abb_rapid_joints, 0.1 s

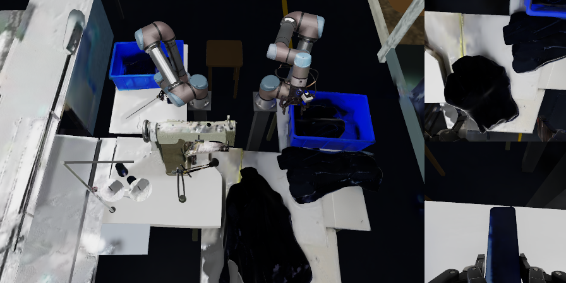R joints -54 -30 145 -196 -105 -57, -173 -436 -21, -3 29 -96, 100 10 -1, 46. L joints 72 -127 111 -102 -82 -14, 372 287 653, 49 -1 -87, 2 100 0, 88. Camera 1272 -132 2087, -45 0 -89, -2 100 1
T_ROB_R: MoveAbsJ [-54.0,-30.1,145.2,-196.0,-105.1,-57.4], vmax, fine, tool0;
T_ROB_R: g_MoveTo 46.0;
T_ROB_L: MoveAbsJ [71.9,-126.6,110.9,-102.1,-82.0,-14.3], vmax, fine, tool0;
T_ROB_L: g_MoveTo 87.6;

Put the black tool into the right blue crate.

T_ROB_R: MoveAbsJ [-54.1,-30.8,145.5,-195.6,-105.1,-57.5], vmax, fine, tool0;
T_ROB_R: g_MoveTo 5.8;
